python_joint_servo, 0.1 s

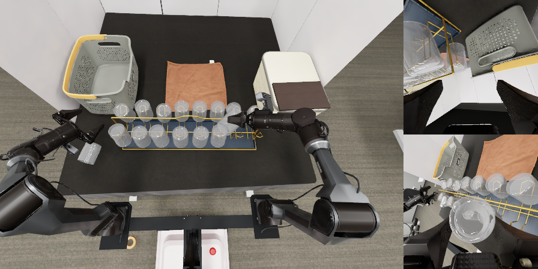R joints -2 78 -56 56 61 -35, 308 -168 271, 37 72 -59, 27 -69 -67, 66. L joints 46 92 -48 -77 60 -44, 356 392 209, 77 -41 -48, 56 79 23, 97. Camera 0 0 850, 40 -6 -92, -5 -100 4
right.servo_j([-0.041, 1.355, -0.976, 0.980, 1.070, -0.608])
right.gripper.move(0.066)
left.servo_j([0.808, 1.604, -0.831, -1.343, 1.041, -0.760])
left.gripper.move(0.097)

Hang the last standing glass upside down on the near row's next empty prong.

right.servo_j([-0.044, 1.335, -0.958, 0.947, 1.029, -0.699])
right.gripper.move(0.055)
left.servo_j([0.899, 1.636, -0.788, -1.326, 1.018, -0.756])
left.gripper.move(0.098)
